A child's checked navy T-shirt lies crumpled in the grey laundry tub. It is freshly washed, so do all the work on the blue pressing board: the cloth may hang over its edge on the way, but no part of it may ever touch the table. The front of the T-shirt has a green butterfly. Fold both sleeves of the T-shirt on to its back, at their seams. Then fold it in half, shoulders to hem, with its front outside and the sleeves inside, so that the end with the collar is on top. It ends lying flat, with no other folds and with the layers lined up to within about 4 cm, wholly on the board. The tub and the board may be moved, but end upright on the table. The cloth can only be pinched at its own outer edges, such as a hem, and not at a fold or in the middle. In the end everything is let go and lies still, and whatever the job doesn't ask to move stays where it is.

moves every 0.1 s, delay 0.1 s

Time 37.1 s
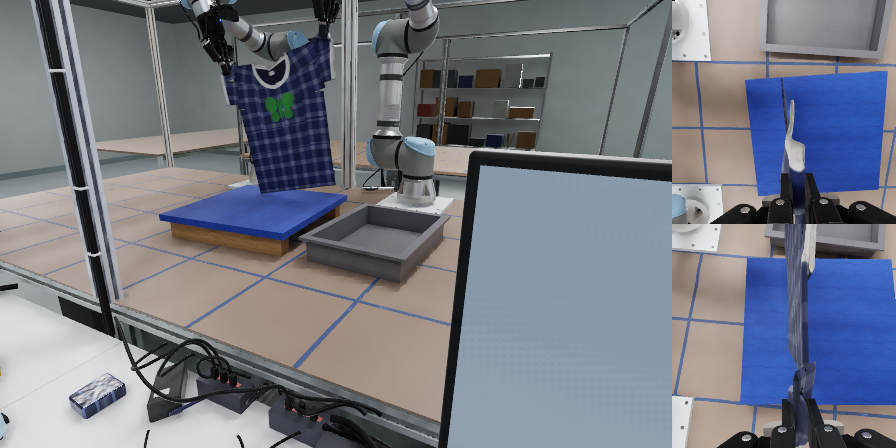C519 R411484594529595489463501407012 L491461559487599506457500410012

R492480507505501511490 L505503504501498502490
R494484506504501509490 L504502504
R494485506503500509490 L504502504
R495486505503500509490 L504502504
R495487505503500508490 L504503503
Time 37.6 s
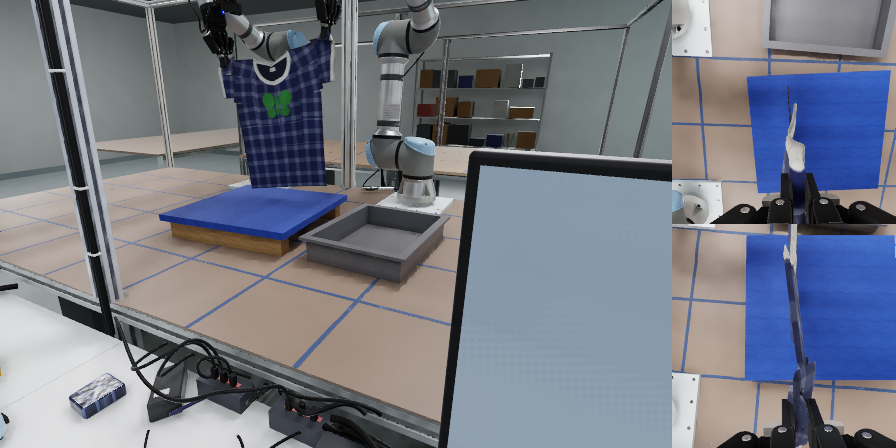C519 R409479596519598493462501408012 L492462560486599507458500409012

R496487505503500508490 L503503503500499501490
R496488505503501507490 L503503503
R497490504503501507490 L503502503
R497491504503501506490 L503502503501499501490
R497492503503500506490 L503502503
